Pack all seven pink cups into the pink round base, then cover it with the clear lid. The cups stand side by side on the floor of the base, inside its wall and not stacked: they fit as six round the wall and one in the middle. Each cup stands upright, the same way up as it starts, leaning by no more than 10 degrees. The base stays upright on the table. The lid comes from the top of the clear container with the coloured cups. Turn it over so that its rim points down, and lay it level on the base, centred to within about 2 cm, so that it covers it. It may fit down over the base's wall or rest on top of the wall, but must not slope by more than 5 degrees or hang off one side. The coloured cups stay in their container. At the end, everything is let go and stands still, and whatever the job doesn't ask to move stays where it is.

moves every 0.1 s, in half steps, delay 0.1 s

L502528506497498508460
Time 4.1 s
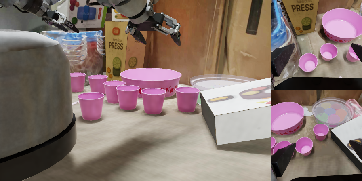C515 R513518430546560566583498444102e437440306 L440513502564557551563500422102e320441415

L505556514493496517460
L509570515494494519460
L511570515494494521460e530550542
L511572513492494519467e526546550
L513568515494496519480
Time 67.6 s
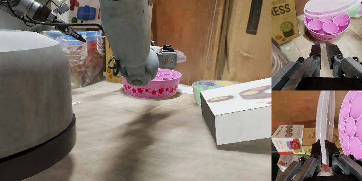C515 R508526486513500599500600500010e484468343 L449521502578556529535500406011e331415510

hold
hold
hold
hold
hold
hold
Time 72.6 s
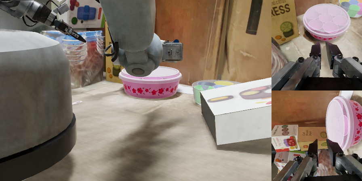C515 R507526466512514598498599486019e486457324 L449521502578556529535500406011e331415510

hold
hold
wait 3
R500500502500500500540 L500500500500500500540
R500500502500500500540 L500500500500500500540
R500500500502500500540 L500500500500500500540
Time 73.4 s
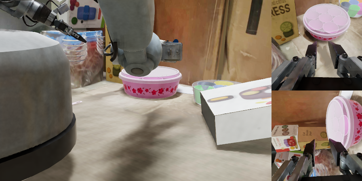C515 R507526466512514598498599486039e486457324 L449521502578556529535500406031e331415510

R500500500500500500540 L500500500500500500540
R502502500500500500540 L500500500500500500540
R502498500500500500529 L500500500500500500536
R502498500500500500514 L500500500500500500521
L500500500500500500510
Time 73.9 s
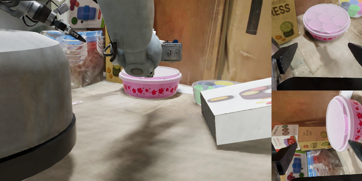C515 R507526466512514598498599486099e486457324 L449521502578556529535500406095e331415510

hold
hold
hold
hold
hold
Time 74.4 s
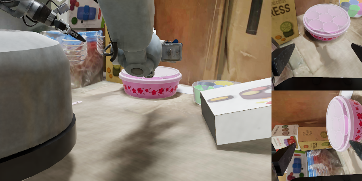C515 R507526466512514598498599487101e486457324 L449521502578556529535500406101e331415510

hold
hold
hold
hold
hold
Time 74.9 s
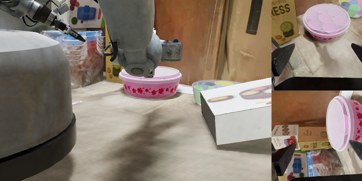C515 R507526466512514598498599486101e486457324 L449521502578556529535500406101e331415510

hold
hold
hold
hold
hold
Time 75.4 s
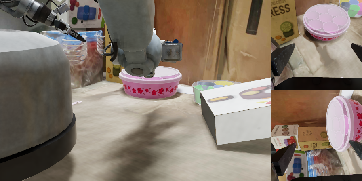C515 R507526466512514598498599486101e486457324 L449521502578556529535500406101e331415510

done
